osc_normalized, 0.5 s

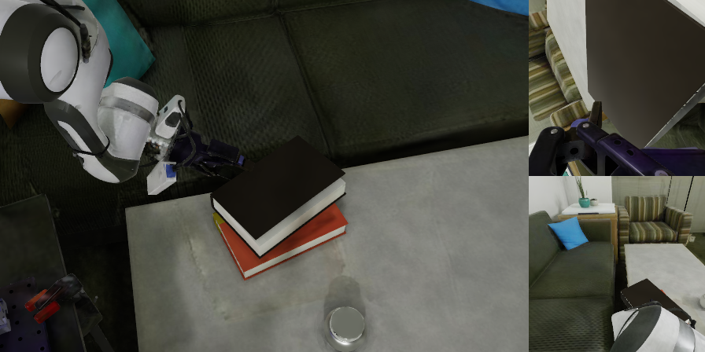R 535 328 111, 75 -45 -48, -26 47 -84, 89. Camera 315 -312 1093, 21 52 -83, 92 -38 0

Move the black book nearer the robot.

[-0.002, 0.003, -0.006, -0.004, -0.013, 0.002, -1.00]
